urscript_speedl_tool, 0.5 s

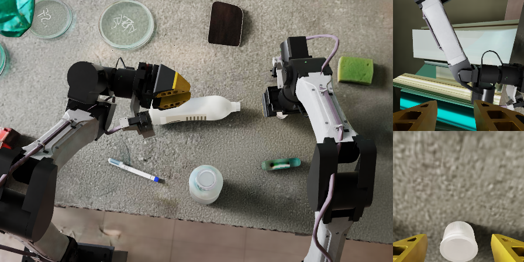R 219 1024 346, -1 100 2, 100 1 10, 55. L -24 772 296, 98 -6 -17, 4 100 -7, 32. Camera 1049, 0 96 27, 100 0 0

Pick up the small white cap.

speedl(in_tool([0.000, 0.000, 0.003, -0.01, -0.01, -0.01]), a=5) # right
rq_move(138) # right
speedl(in_tool([0.000, 0.000, 0.000, 0.00, 0.00, 0.00]), a=5) # left
rq_move(167) # left
